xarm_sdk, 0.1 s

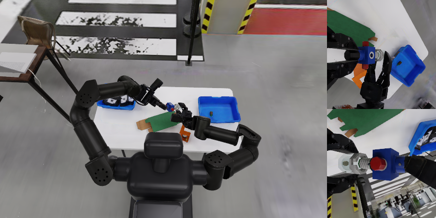R 518 -100 211, 82 32 -47, 55 -28 78, 44. L 464 2 290, 12 -55 -82, -74 -60 30, 25. Camera -150 -28 1323, 50 3 -86, 5 -100 -1
right.set_servo_cartesian([518.3, -100.1, 210.5, 120.8, -24.4, 97.7])
right.set_gripper_position(358)
left.set_servo_cartesian([464.0, 1.5, 290.5, 160.2, -28.9, -41.1])
left.set_gripper_position(204)

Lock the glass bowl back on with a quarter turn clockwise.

right.set_servo_cartesian([515.9, -94.2, 215.0, 120.6, -24.5, 97.9])
right.set_gripper_position(0)
left.set_servo_cartesian([464.0, 1.6, 290.4, 160.2, -28.9, -41.1])
left.set_gripper_position(0)
